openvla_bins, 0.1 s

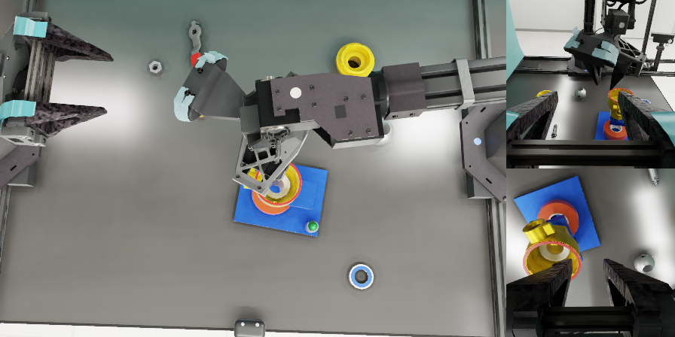R 37 -32 639, 8 13 99, 47 -88 7, 32. L -182 -101 531, 100 4 -1, -4 98 -21, 62. Camera 811, 1 -18 -98

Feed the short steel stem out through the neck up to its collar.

128 126 128 129 131 141 130 128 128 128 128 128 128 255
